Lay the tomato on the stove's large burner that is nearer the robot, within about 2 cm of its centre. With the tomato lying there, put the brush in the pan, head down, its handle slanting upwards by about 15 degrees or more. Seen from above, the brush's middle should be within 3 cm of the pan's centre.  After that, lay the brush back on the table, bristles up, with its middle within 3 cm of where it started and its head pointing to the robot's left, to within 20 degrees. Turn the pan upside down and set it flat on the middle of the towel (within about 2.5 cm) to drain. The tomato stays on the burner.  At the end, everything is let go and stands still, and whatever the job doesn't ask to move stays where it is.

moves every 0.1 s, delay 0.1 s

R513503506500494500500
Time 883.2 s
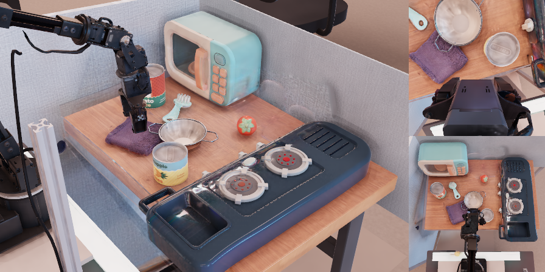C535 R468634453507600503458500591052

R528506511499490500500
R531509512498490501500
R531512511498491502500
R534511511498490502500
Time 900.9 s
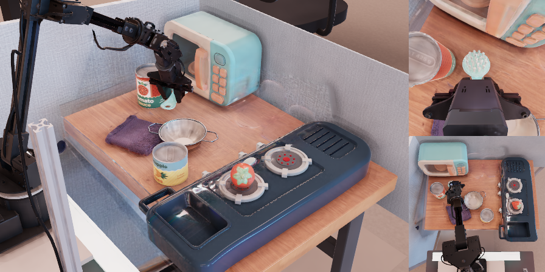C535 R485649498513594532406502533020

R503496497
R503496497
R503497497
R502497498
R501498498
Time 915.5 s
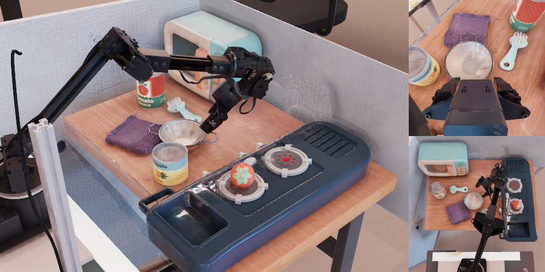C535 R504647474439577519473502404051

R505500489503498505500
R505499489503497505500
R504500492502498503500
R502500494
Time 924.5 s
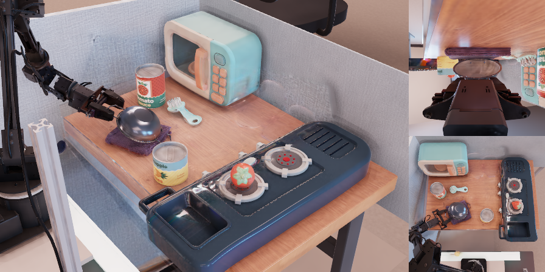C535 R456646485589531467467496406037

R498514501500499503500
R498514501500499503500
R498514501500499504500
R498514501500499504500
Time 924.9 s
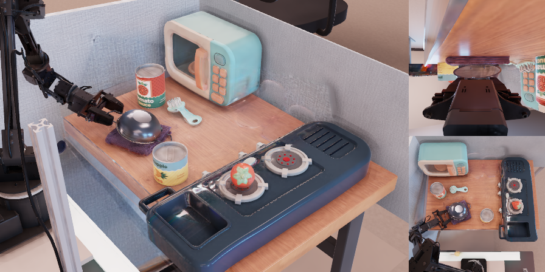C535 R455649486588534468467496406037

R498511501
R499508501
R499506501
R499506501
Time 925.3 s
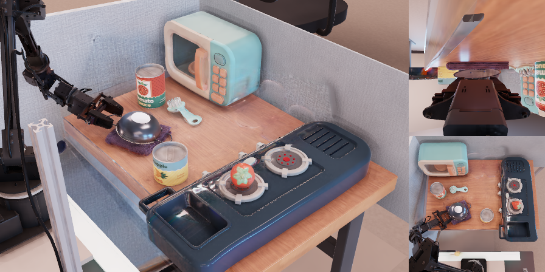C535 R455650486588536468467496406037

R499506501
R499506501
R500505500
R500502500
hold
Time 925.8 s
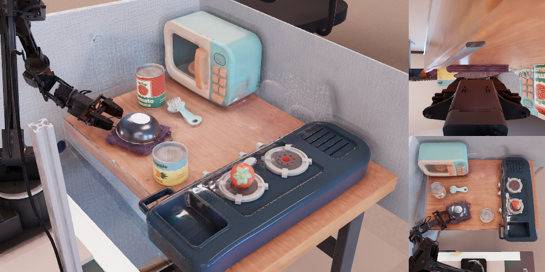C535 R454652486588536468468495406037

hold
hold
R500500500499500500515
R500500500500500500515
R500500500500500500509
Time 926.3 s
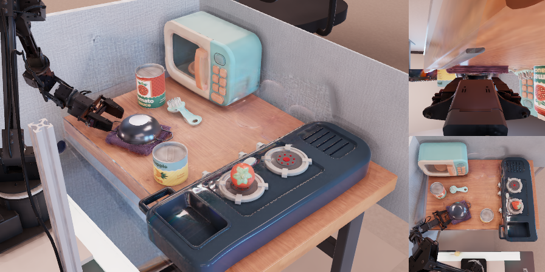C535 R454652486588537468468495405046

hold
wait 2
R492483503
R483465506
R484451507
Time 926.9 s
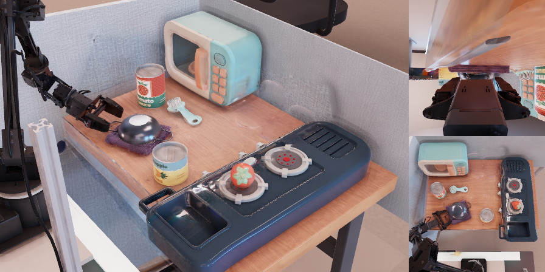C535 R453650486587536467467493406051

R490446506503499499500
R496465502
R499486501
R500496499
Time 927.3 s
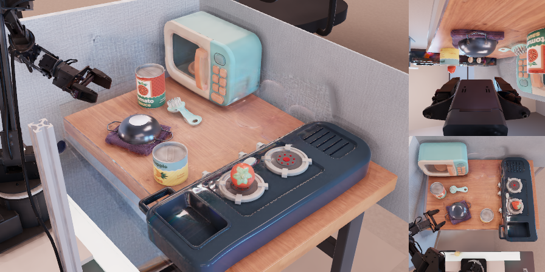C535 R449635488588536469468495405051

R500496499
R500496499
R500496499
R500497500
R500498500
hold
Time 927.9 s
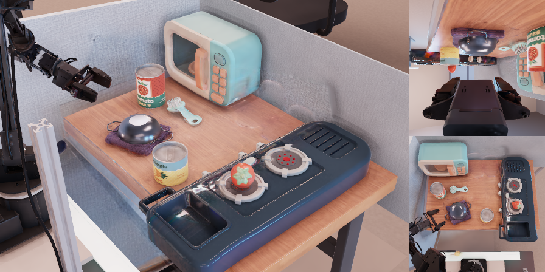C535 R449635488588536468468495405051

hold
hold
hold
hold
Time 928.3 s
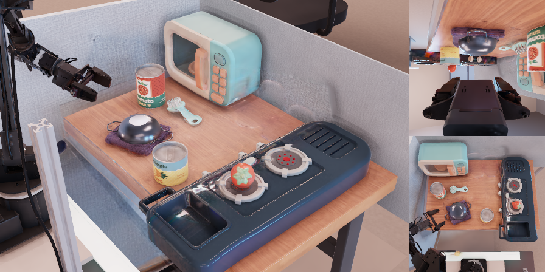C535 R449634488588536468468495405051

hold
hold
hold
hold
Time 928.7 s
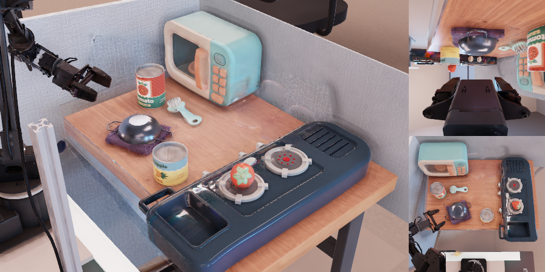C535 R449634488588536468468495405051

hold
hold
hold
hold
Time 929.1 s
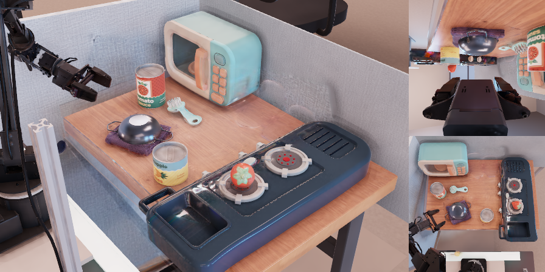C535 R449634488588536468468495405051

done
